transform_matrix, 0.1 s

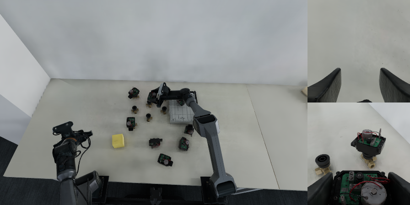R 520 38 61, 20 90 -39, 97 -22 -1, 64. L 197 386 171, 58 28 -77, 44 -90 0, 45. Camera -94 -2 937, 54 2 -84, 4 -100 0
right matrix: 0.097 0.975 0.201 0.520 0.377 -0.223 0.899 0.038 0.921 -0.011 -0.389 0.061; gripper: 0.064
left matrix: 0.690 0.437 0.577 0.197 0.333 -0.899 0.283 0.386 0.643 -0.003 -0.766 0.171; gripper: 0.045

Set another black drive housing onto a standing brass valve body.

right matrix: 0.075 0.984 0.164 0.516 0.376 -0.180 0.909 0.044 0.924 -0.006 -0.383 0.053; gripper: 0.051
left matrix: 0.689 0.437 0.578 0.197 0.334 -0.899 0.282 0.386 0.643 -0.002 -0.766 0.171
